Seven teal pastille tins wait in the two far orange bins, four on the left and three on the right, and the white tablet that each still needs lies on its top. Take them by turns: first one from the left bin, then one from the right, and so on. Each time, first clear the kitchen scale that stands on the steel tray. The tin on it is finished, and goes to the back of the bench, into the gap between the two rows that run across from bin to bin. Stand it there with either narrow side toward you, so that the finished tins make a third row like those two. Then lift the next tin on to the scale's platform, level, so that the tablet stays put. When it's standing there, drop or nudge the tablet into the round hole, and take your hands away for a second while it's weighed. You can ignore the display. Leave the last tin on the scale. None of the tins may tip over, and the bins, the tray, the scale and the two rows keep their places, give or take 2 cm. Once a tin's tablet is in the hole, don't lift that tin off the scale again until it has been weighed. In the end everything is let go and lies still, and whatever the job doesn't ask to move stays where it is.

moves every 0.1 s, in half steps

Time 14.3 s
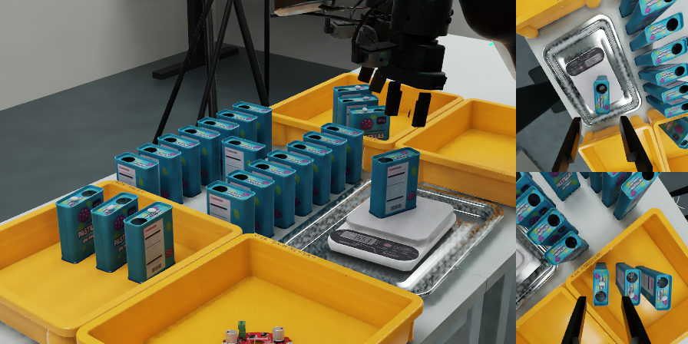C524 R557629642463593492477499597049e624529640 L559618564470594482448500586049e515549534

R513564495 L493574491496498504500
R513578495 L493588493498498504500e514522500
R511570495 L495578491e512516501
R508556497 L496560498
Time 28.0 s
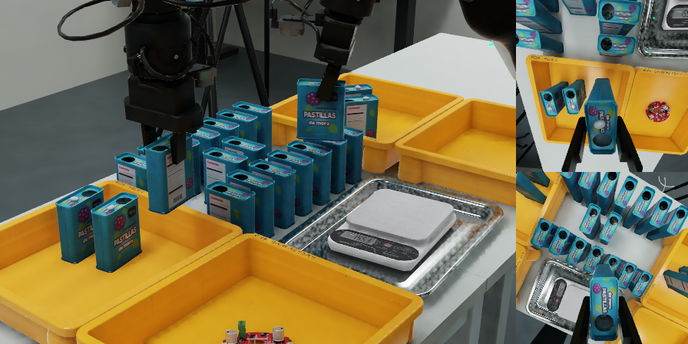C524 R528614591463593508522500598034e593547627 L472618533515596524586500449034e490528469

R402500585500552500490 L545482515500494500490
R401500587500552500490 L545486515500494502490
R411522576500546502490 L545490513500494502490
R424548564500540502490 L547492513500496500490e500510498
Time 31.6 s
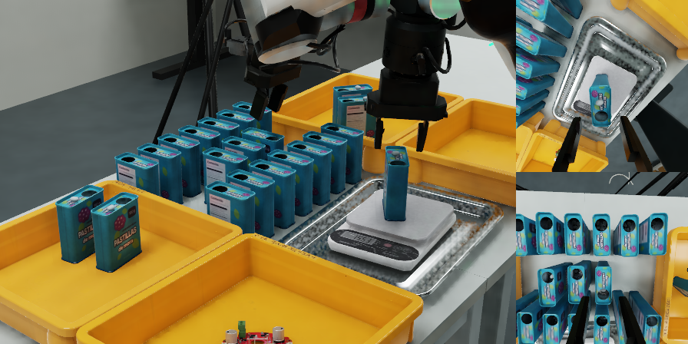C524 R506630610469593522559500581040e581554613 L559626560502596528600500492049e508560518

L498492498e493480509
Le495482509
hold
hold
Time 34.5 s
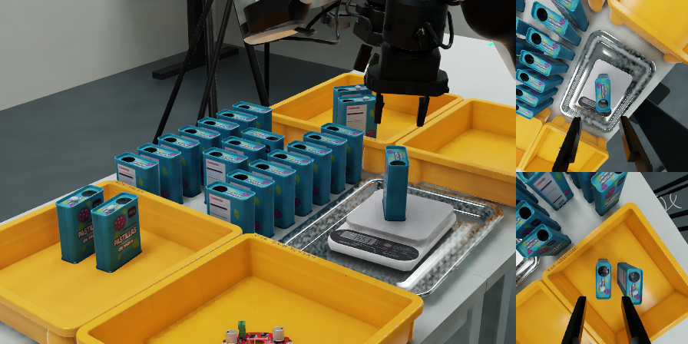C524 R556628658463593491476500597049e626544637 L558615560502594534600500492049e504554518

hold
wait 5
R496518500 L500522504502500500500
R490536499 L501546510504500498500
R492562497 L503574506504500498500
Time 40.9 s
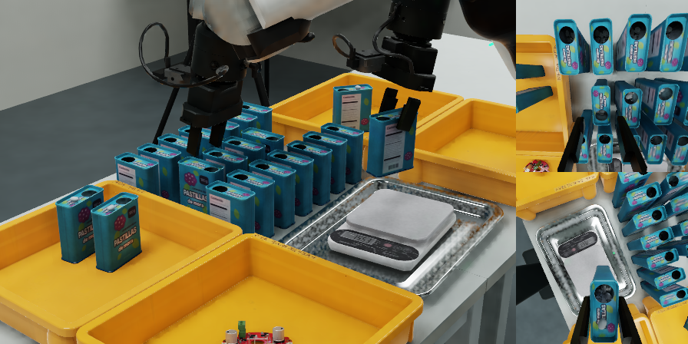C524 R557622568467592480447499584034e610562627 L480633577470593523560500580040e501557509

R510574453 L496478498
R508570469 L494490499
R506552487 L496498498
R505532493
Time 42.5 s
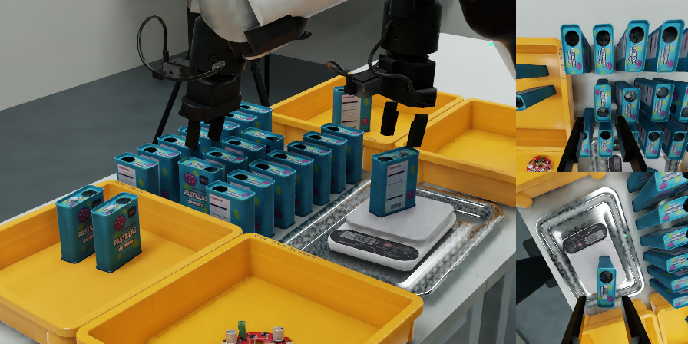C524 R559624563481597487445500584049e597564619 L480631577469593523560500580040e500556508

R500500504
hold
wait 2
R504504515510500483500 L488500484498514500509
R507506527520500470500 L473500469498530498509
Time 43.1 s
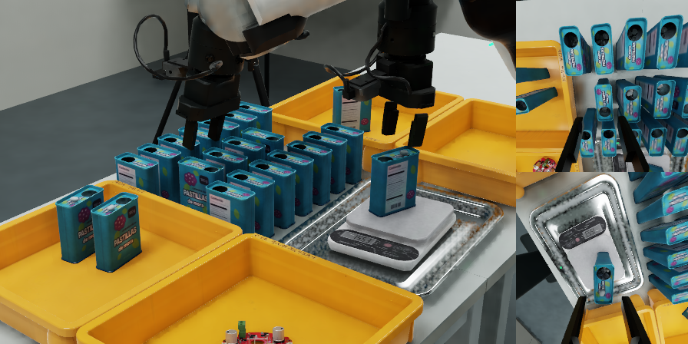C524 R560625565489599492445500584049e593562618 L478630575472593524566500575046e499555506

R504504535527500461500 L452500442498546498506
R506506539532500453500e415458454 L444498427498560498500
R504510537529500455500e419454450 L435496418498564500500
R500512538529498461500 L435496420498564500500
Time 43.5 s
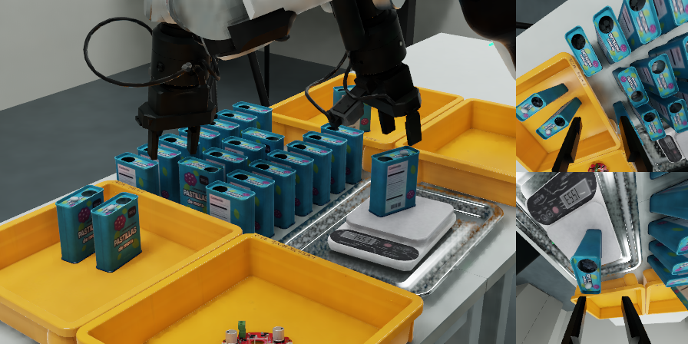C524 R562627573520597512446501584049e579556610 L467630561486594533593500538049e494551493

R501516522517498478500 L433496418498566500500
R500516504507500493500 L433498418498564500500
R494510497e481474494 L433498418496562502500e498494464
R491504493e477464493 L437498422496560502500e499498476
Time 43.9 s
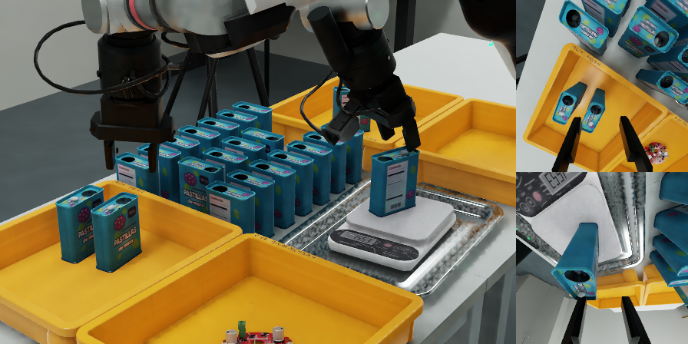C524 R561630574527595517446501584049e574554604 L454629545503594533599501487049e492548484

R478498495 L455500440498544500500
R477500487 L467498456500528500500
R478500483 L484500480500514500500
R476498483e474468477 L493502491
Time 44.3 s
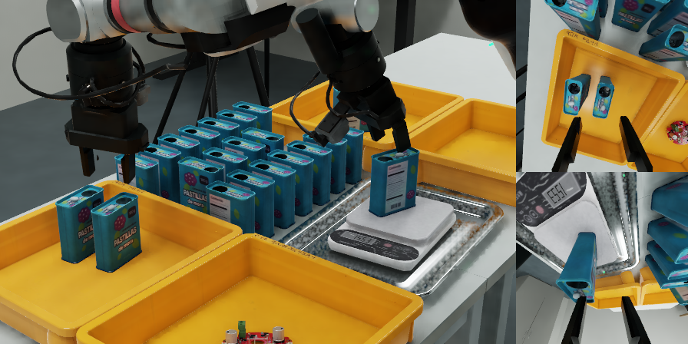C524 R557630571527595517446500584049e571551601 L449628538509595531595501470049e492547482

R476498483e473462477
R473498491
R487482492498498504500
R497464494495498507500
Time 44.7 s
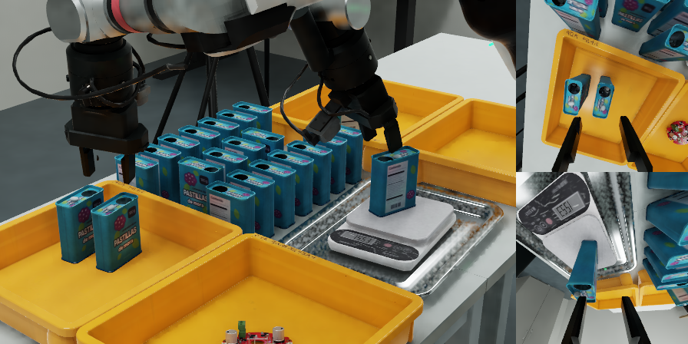C524 R554627569525595517445500584049e568545600 L449628538509595531595501470049e492547482

R505458493485500522500e513444560
R511460489478500534500e534442587
R519462494473498541500
R520466486468498547500
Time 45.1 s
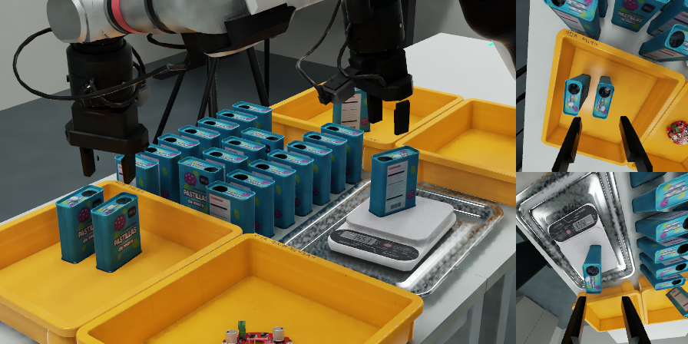C524 R556620567500600500446500584049e576537615 L449629538509595531595501469049e492547482

R523470489471498543500
R521472488473498541500
R517478490478500532500
R515484494484500520500
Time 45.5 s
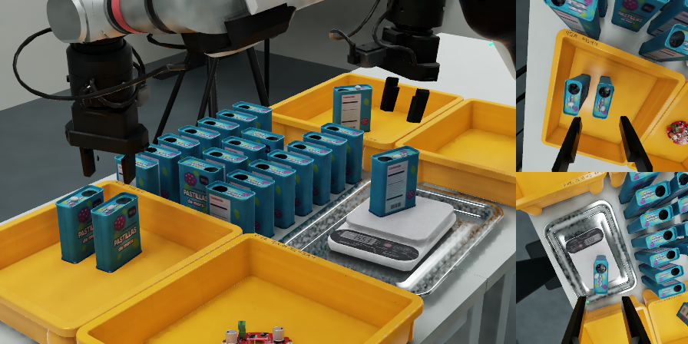C524 R559615565474595483445500584049e590534629 L449629538509595531595501469049e492547482

R506492497493500509500
R502496498
hold
Re504510500
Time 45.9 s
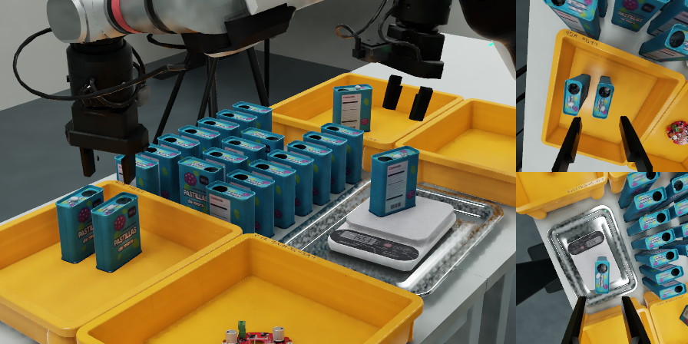C524 R560614565472594482446500584049e593534630 L449629538509595531595501469049e492547482

Re504510500
hold
hold
hold
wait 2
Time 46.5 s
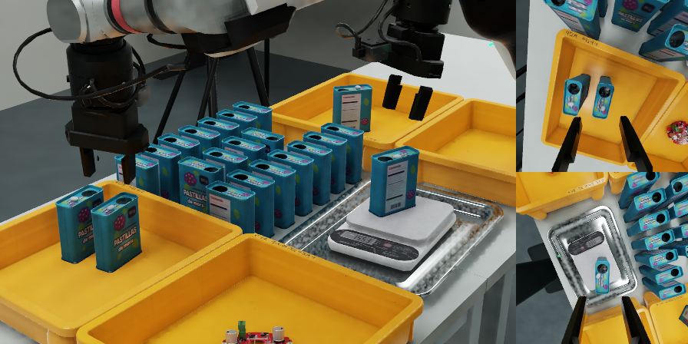C524 R560614565472594481445500584049e592536629 L449629538509595531595501469049e492547482

R499516508510500485500
R496532516520500470500
R492542519527500459500
R493548523532500453500
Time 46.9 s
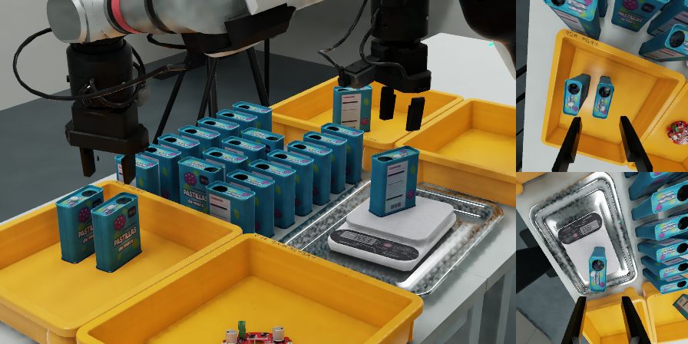C524 R559621568495600496445500583049e582538621 L449629538509595531595501469049e492547482

R493550521529502457500
R496552520527502461500
R499538512515502478500
R500524502505502495500
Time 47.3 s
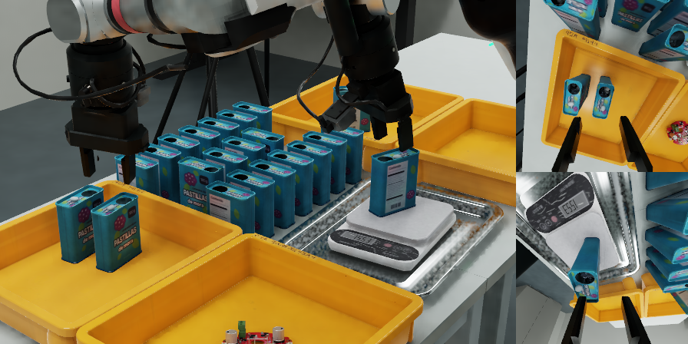C524 R558629571516598510446500584049e572543608 L449629538509595531595501469049e492547482

R494512497
R489506491
R479502488
R474500485
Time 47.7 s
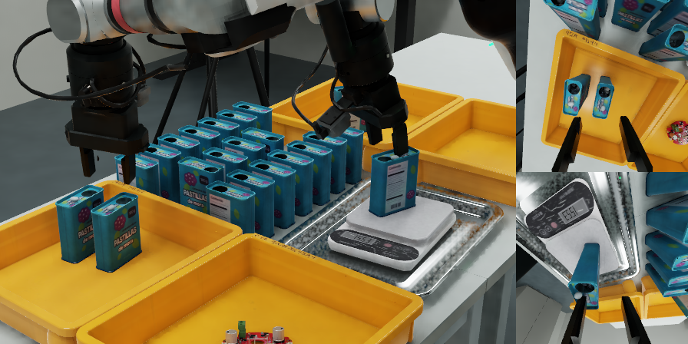C524 R555630569516598510446500584049e571544607 L449629538509595531595501469049e492547482

R483476488498500504500
R497456494495500505500
R509450495485500524500
R517452492475500541500
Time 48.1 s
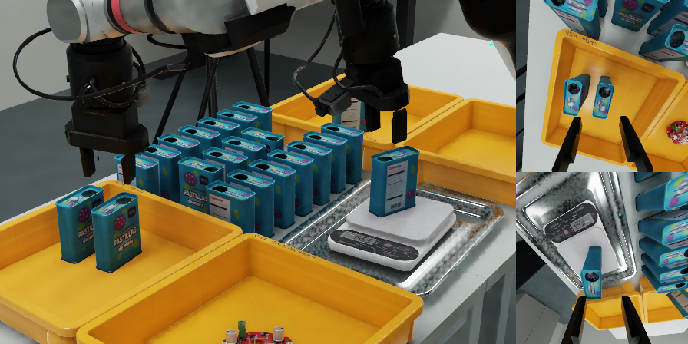C524 R555622567503600503446499584049e574539612 L449629538509595531595501469049e492547482

R527454491468500547500
R527458489468500547500
R523470493476500533500
R519478494483500522500
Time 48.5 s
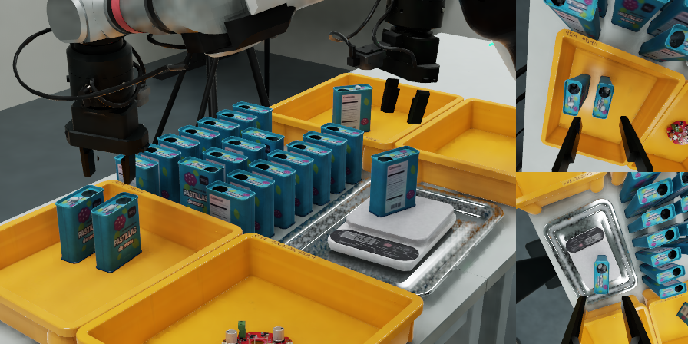C524 R559615565475595484445500584049e590535628 L449629538509595531595501469049e492547482

R508488497490500513500
R504498500
hold
hold
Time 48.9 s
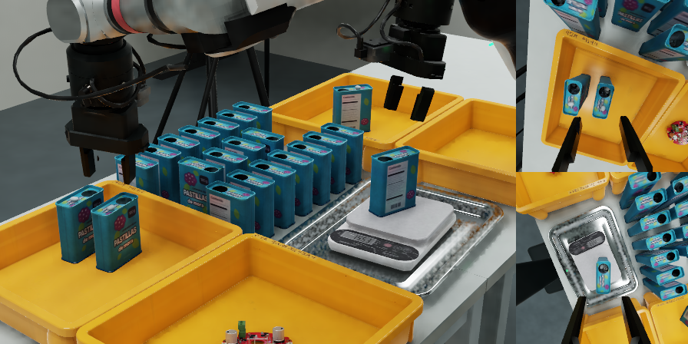C524 R560614564471594481445500584049e594536631 L449629538509595531595501469049e492548483

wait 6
R498510498 L502518504
R496522498 L503536508
R498536496498500502500 L505562509
R499546494 L503576506
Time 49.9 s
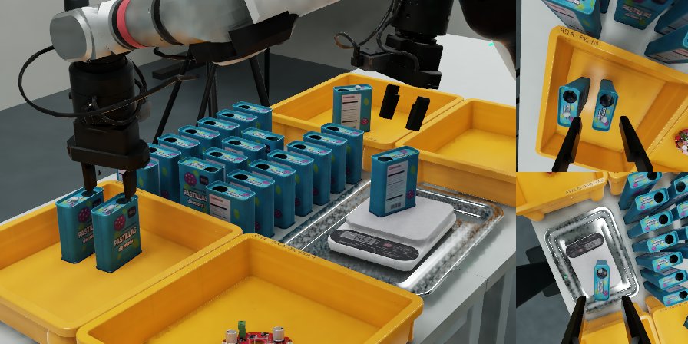C524 R559619564469593480446500584049e594539630 L448637540509594532595502469049e493551487

R501554494 L506568503
R499558494498500502500 L504552500
R502556496e513544493 L500526500504494496500
R506552499 L502506502511486493500
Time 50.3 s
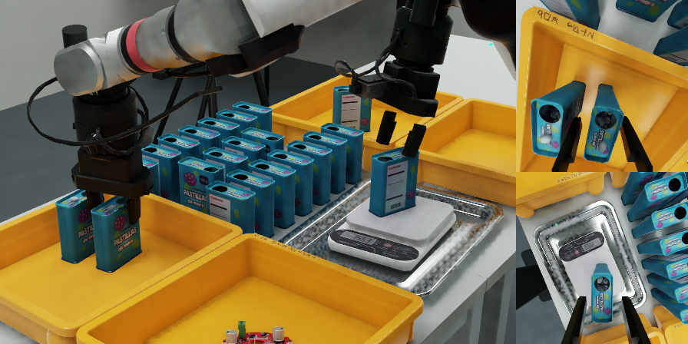C524 R558630564468592480446500584049e596546629 L449646540510594534596500472049e496556492

R504540496 L498498502508490497492
R504532498 L498500496502496500492
R502516498500500498476 L498498500500498500490
R504506498500500498476 L498498498500500500494
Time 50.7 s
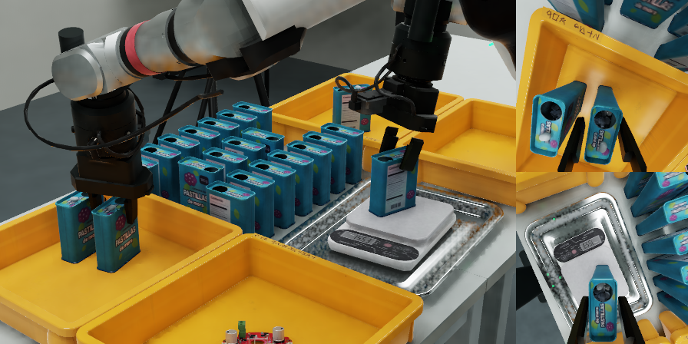C524 R558635564469593480446500584036e596550628 L449646540509593536597500475039e496556491

R502500498500498500486 L498498500500500500485
R500500498500500500492 L500498502500500500488
R500488500500500500492 L500498500500500500492
R498474502500500500492 L500498500500500500492
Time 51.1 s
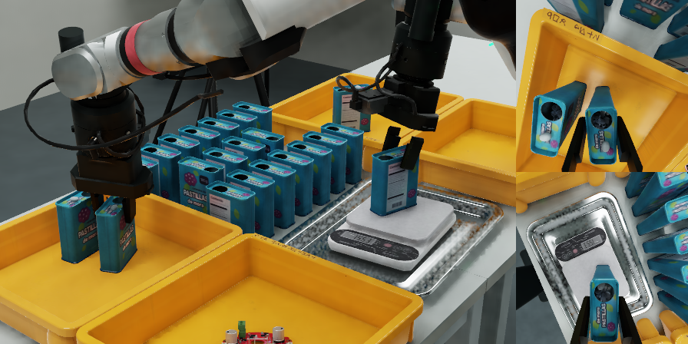C524 R559634563469593479446500584034e596549628 L449646540509593536597500475034e496556491

R489458505 L498498498500500500492
R485450508 L498500498
R485456508 L500480498
R489464509e503486506 L500460500
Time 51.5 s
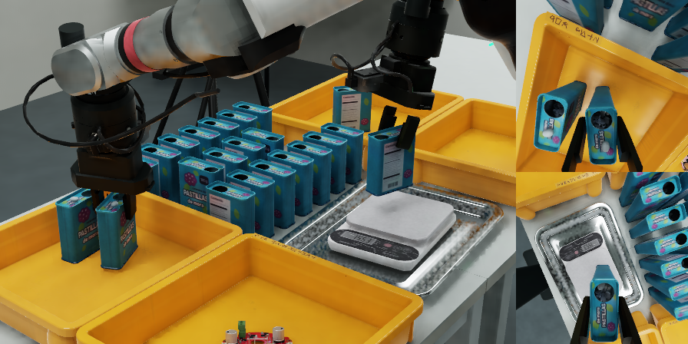C524 R557626565469593480446500584034e595544629 L449643540510593536597500475034e495555489

R494480503e504498502 L496456500
R498494500 L498460500
L500474502
L498490502
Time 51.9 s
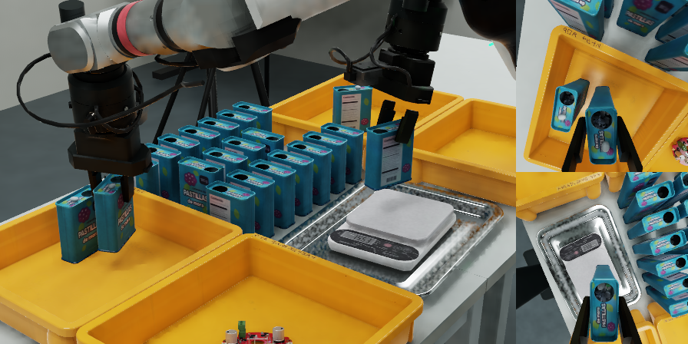C524 R556624565469593480446500584034e596543630 L449637540509593536597500475034e493552485

hold
hold
R488482513500508500490 L500478500
R479464528500516500490 L500458500
R455452555502532502490 L506434503
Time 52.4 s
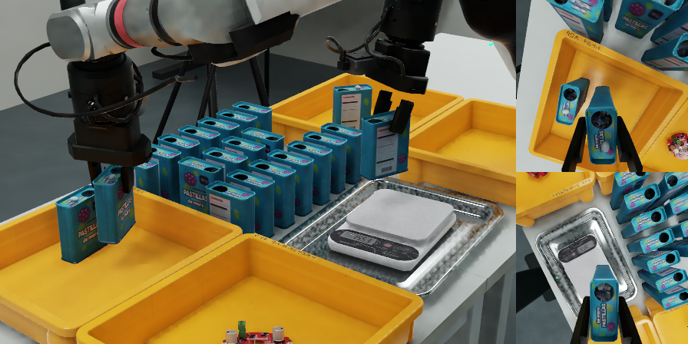C524 R553620569467593482453501588034e597540631 L450632540510593536597500476034e492549482

R441450574502546502490 L515422506
R429466592502554502490 L529430509
R424482598500558500490 L541446511500498502490
R424494602500560500490e506510501 L549466510
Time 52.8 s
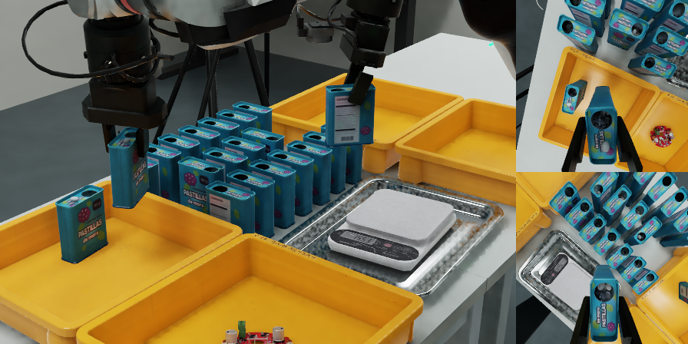C524 R539614588463593497491500600034e599536633 L457619542509593536597500477034e491543476

R424496600500560502490e498518496 L547478508
R428502596500560500490 L548486506500498500490
R428500596500560500490 L549488508
R427502594500558502490 L549492508
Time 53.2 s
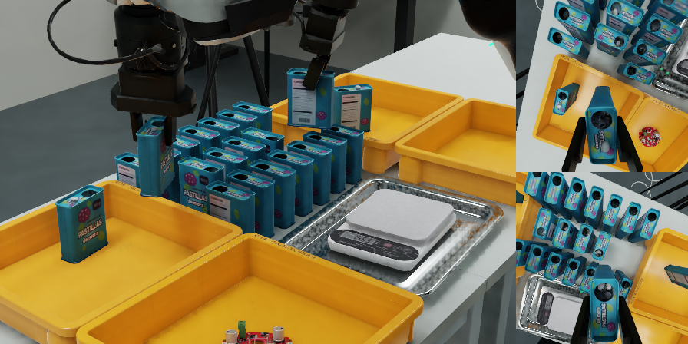C524 R525615608465593513534500594034e596539631 L467616544508593537598500478034e491541472

R426504596500558502490 L549494508
R443538572500544500490 L548498506500498500490
R460568550500532500490e466546464 L549500508
R486602520498516498490e480564463 L549500508e504514496
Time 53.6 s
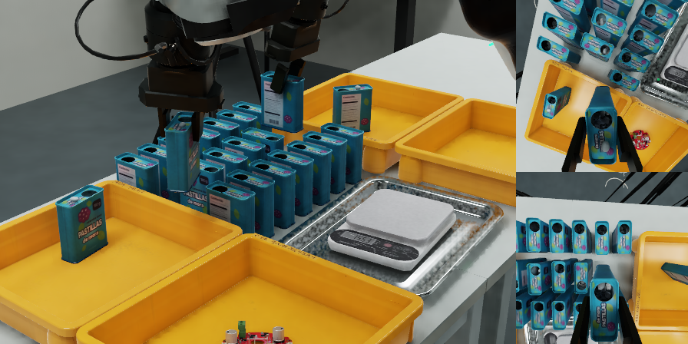C524 R514624622469592523559500581034e589545625 L476615545507593537598500480034e491541470

R498616504 L549500510500498500490e504516498
R502604496 L551502512
R504586498 L553502512
R502554502 L553502510
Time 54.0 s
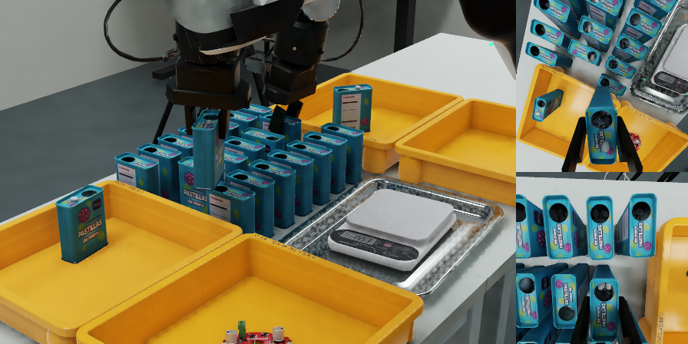C524 R514643622470593522560500580034e586554619 L486615547506593537598501481034e492543470

R502532498 L553502510500500498490
R500512502 L559502511500498500490
R500506500 L565502514
R502502500500500500514 L590500519500498498490
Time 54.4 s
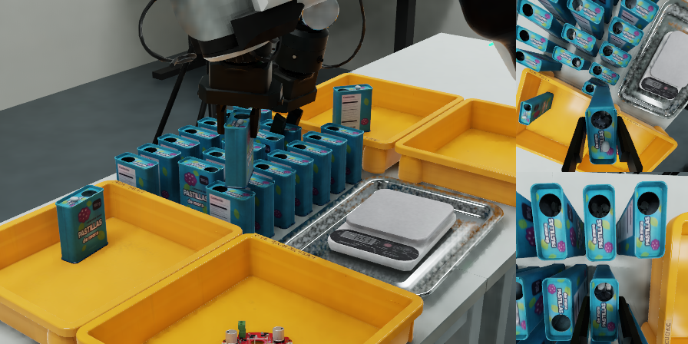C524 R514646622470593522560500580035e586556617 L498615550505593537599501484034e492547473

R502502500500500500507 L610498525
R502484500 L626500529500498498490e516556554
R502466502 L628500529e522562567
R498444502 L633504530502498498490
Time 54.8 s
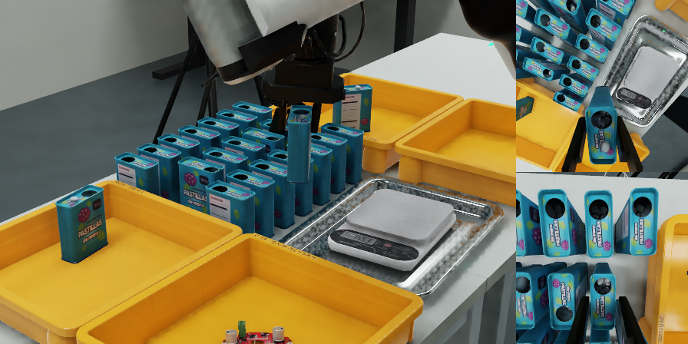C524 R515641622470593522560500580041e587554619 L522616554504593537599500489034e496556484

R496432500 L632506527502498500490
R496440502 L630520527502498500490
R498454502 L624532526e546538588
R500476500 L600550520500500498490e541528567
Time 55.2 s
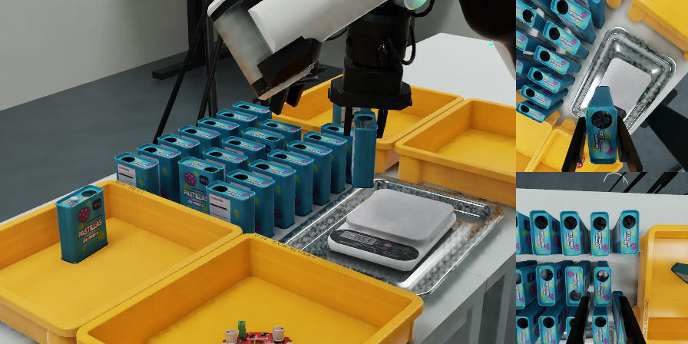C524 R514631622470593522560500580041e588549623 L547621560503593537600501492034e504566500

R498490500e504506500 L577564517
Re502508498 L549570508
L534570502
L512550499
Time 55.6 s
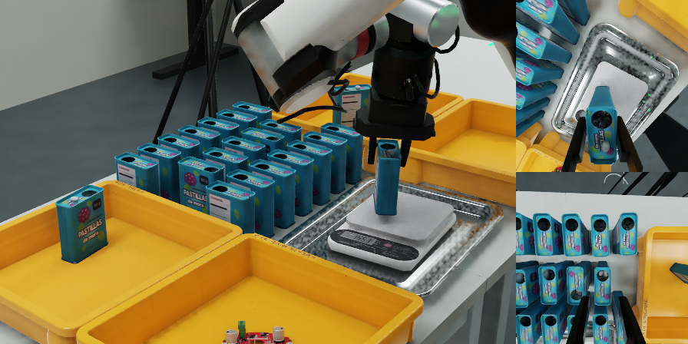C524 R514630622470593522560500580041e588550623 L555634561502593538600501492034e510572504

L508530499
L504512502e497496506
L504504500e497494506
L502500500500500500517
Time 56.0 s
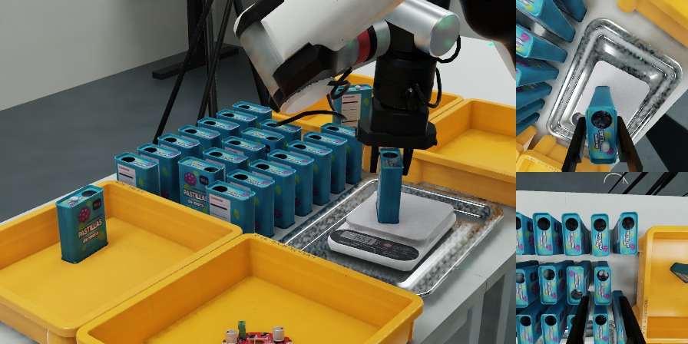C524 R514630622470593522560500580041e588550623 L556637561503593537600500492035e511572505

L500500500500498500517
L500484498492498499512
L500466496486500500500
L500452502484500502500
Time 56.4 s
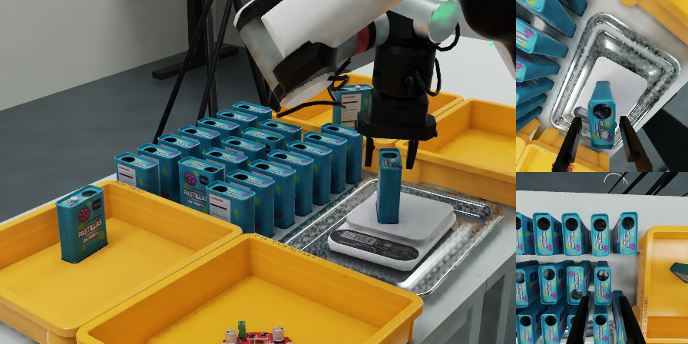C524 R514630622470593522560500580041e588550623 L556632560502595530600500492049e510570508

L502450500482500502500e491456557
L502462502488500501500e486452549
L497476506494502501500
L500492502
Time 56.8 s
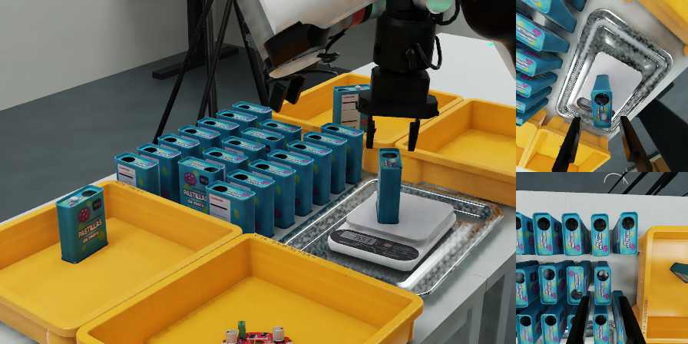C524 R514630622470593522560500580041e588550623 L556626560502597522600500492049e509564516

Le497490508
Le497492506
hold
hold
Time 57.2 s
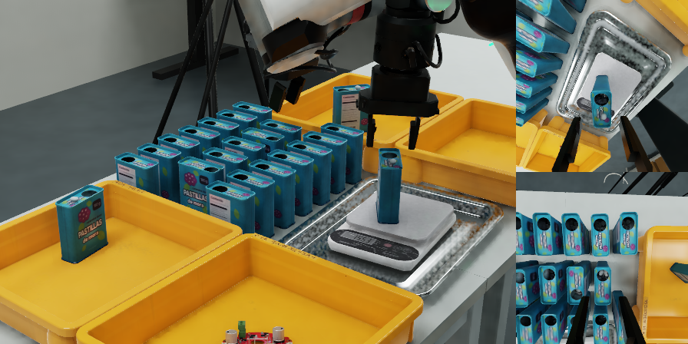C524 R514630622470593522560500580041e589549623 L556626561502597522600500492049e509563517

hold
R516498522502490502509 L486504482482500502500
R533498544504482502509 L472508467463500504500
R561498582505474505506 L466512466457500505500
R574496595505464507500 L466516466457502505500e506466539
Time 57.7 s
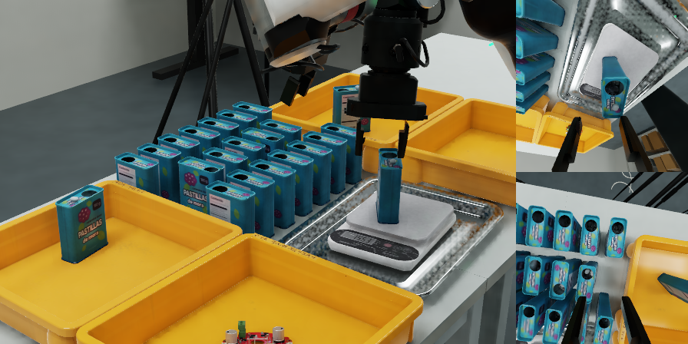C524 R522629632463591519544500590049e599547630 L550628553500600496600500492049e510561520

R586496611507462507500 L480518480473502503500e498462532
R584496606505462507500 L490514499494500503500
R584496608503464506500 L501508506
R584494610503464508500e583492516 L503504512
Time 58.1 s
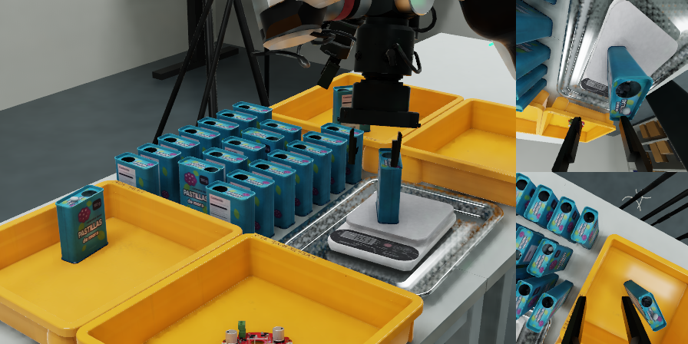C524 R538628654453588509514498599049e617543637 L548631552498599489600501492049e510557524

R584494608503466508500e570500508 L504500521e503468527
R583496604501468508500 L503500525e504462533
R561498580501476506500 L497498530
R545498562501484506500 L501498528
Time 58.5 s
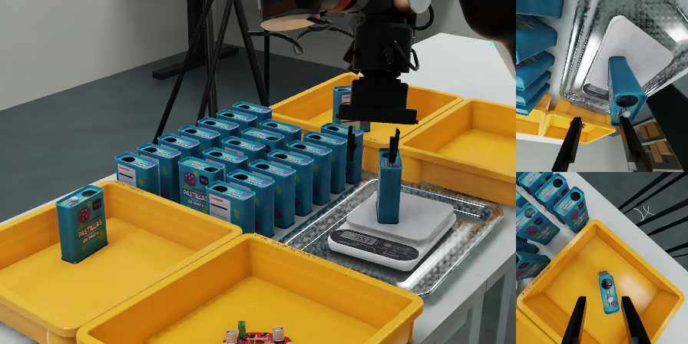C524 R551627672447585499492496600049e626543638 L548631557498599489600501492049e511552529

R525500529500492502500 L505498527
R511500509 L505498527
R500500498 L506480517502502498500e500470516
L507462507506502499500e487456509
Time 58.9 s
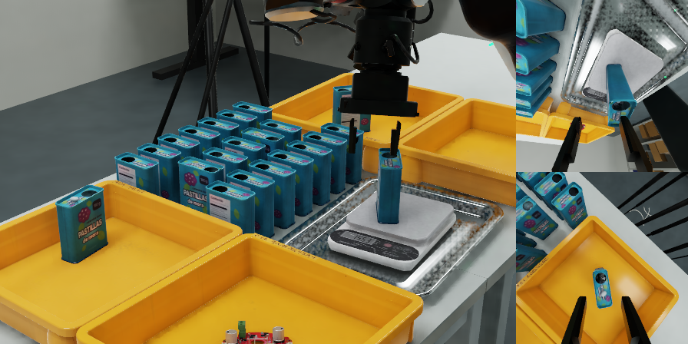C524 R553627674447585498490496599049e627543638 L549628561499600490600500492049e512549531

L510452497524502499500
L519452490541500497500
L524454485547502495500
L526458483549502496500
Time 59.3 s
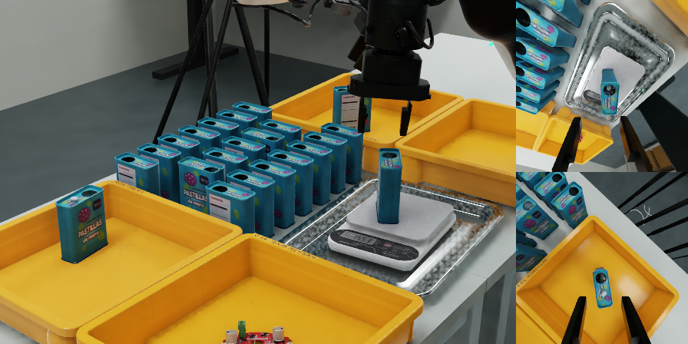C524 R553627674447585498490496599049e627543638 L553619560500598519600501492049e504543524

L522470484537502496500
L516480484525502497500
L509492493512502497500
L505498495
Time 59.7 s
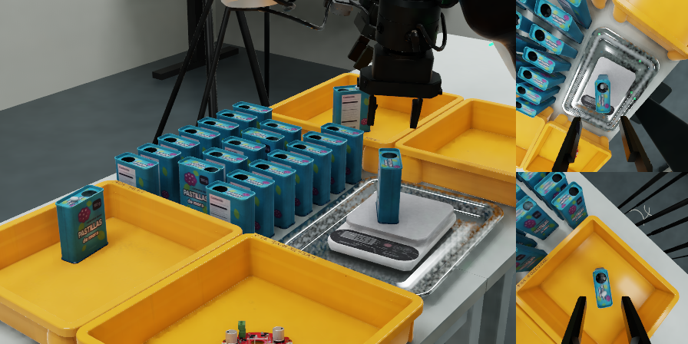C524 R553627674447585498490496599049e626544638 L555615558502594534600500491049e500543519

hold
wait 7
R496518500 L500512502
R490538499 L500522504502500500500
R490562499 L499538506
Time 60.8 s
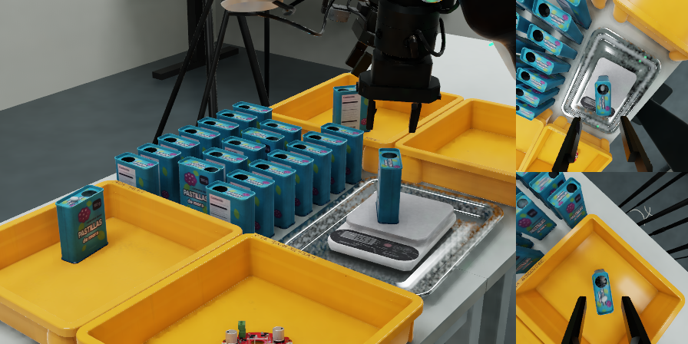C524 R552632674447585498490496599049e623547636 L555618558503594535600500491049e500545518

R492576499 L501546506504498498500
R498570498 L501554506
R498554498 L502558502
R502526502498508500500 L502556502
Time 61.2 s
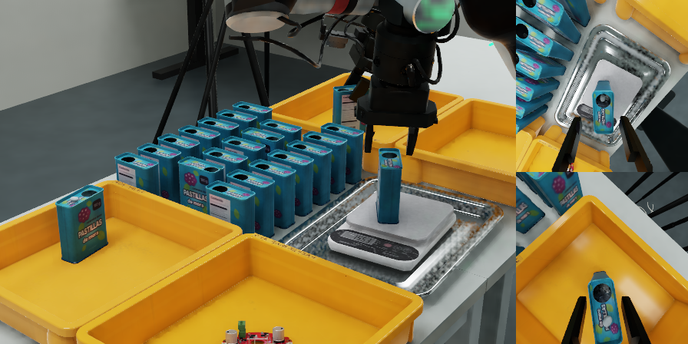C524 R552644674447585498491496599049e617554633 L555629560503593537600500492049e502550517

R498506500494514501500 L502552500e512540485
R500500502496516502492 L502540498e510536487
R502502502496518500492 L502532496
R504502500498508498490 L502518500502500500476
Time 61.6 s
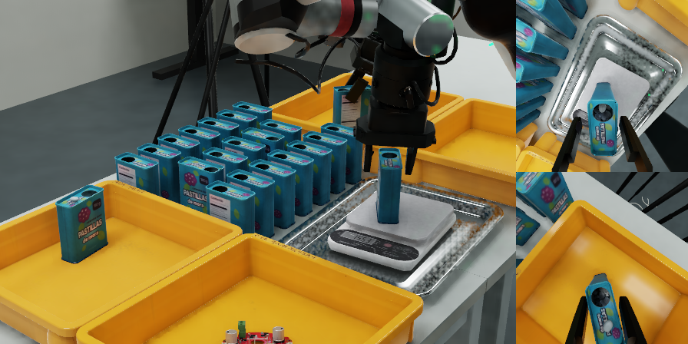C524 R551644674446584501502500600041e617554633 L555636560503593537600500492044e503556515

R506502501500500498494 L502506500502500500476
R504502502500500500485 L502500500500500500486
R504502502500500500488 L502500498500500500492
R504502500500500500491 L500488502500500500492
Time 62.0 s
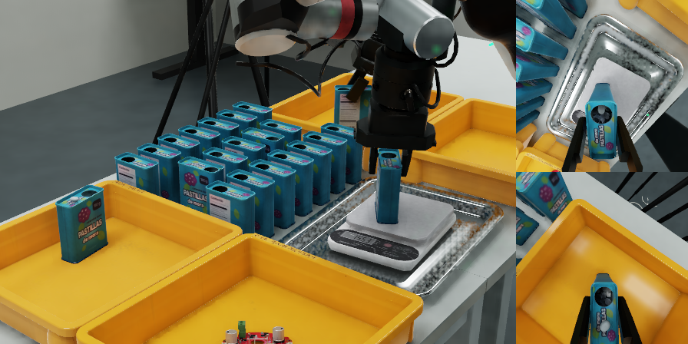C524 R551644675447584501502500600034e617554633 L555636560503593537600500492034e503556515

R502502498500500498491 L498474502500502500492
R502502500500500498492 L491458509
L486452513
R502482500 L486456513
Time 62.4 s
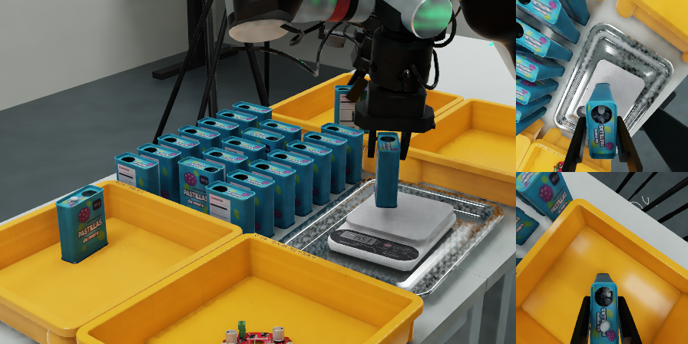C524 R551644674447585501502500600034e617554633 L554628561504593537600499491034e501552515

R502462500 L489466511
R500452504 L493482505
R500456502 L496492504
R500476500e516494504
